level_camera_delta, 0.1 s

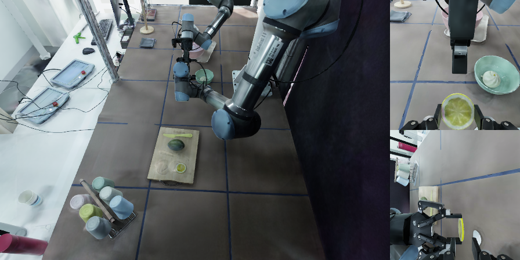R -60 846 1081, -4 65 -76, 4 76 65, 30. L -63 890 1017, 3 77 64, 100 0 -5, 56. Camera 1010, 0 82 57, 100 0 0

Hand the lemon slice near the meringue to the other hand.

R500500500500500500500 L500500502500500501489
